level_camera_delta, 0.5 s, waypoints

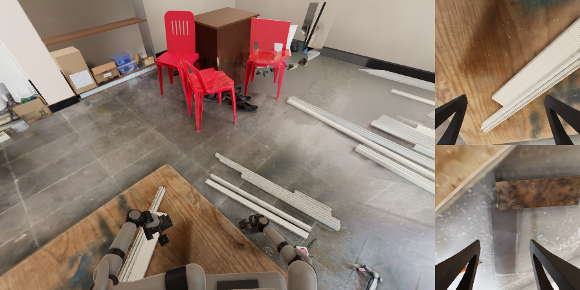R 212 1320 524, 0 100 0, -15 0 99, 57. L -324 1056 406, 0 100 -1, -84 0 -54, 89. Camera 1340, -2 71 70, 100 3 0

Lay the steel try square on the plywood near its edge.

R498531500501500501501 L500500500500500500500
